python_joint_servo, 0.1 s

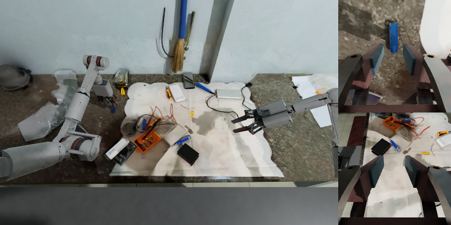R joints 115 -56 -91 -94 81 104 -66, 448 -285 203, 5 70 -71, 100 -7 0, 38. L joints -122 -99 98 -70 4 102 -3, 664 335 56, 1 0 -100, -13 -99 -1, 35. Torso joints 610. Base. Head 0 56. Camera 116 1 806, 55 0 -83, 0 -100 0
right.servo_j([2.003, -0.979, -1.587, -1.633, 1.420, 1.814, -1.148])
right.gripper.move(0.038)
left.servo_j([-2.126, -1.728, 1.706, -1.215, 0.068, 1.779, -0.054])
left.gripper.move(0.035)
torso.move(0.610)
base.move(0.000, 0.000, 0.000)
head.move(0.000, 0.979)

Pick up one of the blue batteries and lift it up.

left.servo_j([-2.112, -1.727, 1.706, -1.197, 0.068, 1.745, -0.054])
head.move(0.000, 0.977)
